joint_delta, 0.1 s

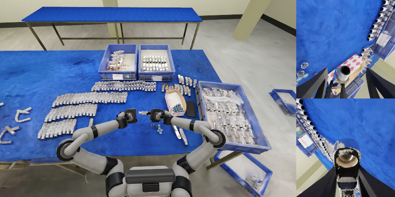R joints 39 145 77 -132 -101 -25 1, 484 -35 140, 63 43 -65, -75 12 -65, 28. L joints 27 136 75 -142 -99 -38 3, 462 90 179, 68 -26 -68, 72 12 68, 54. Camera -69 18 1013, 63 -3 -77, -4 -100 2

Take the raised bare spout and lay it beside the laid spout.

R499518499514473519499472 L500516513496491513497501
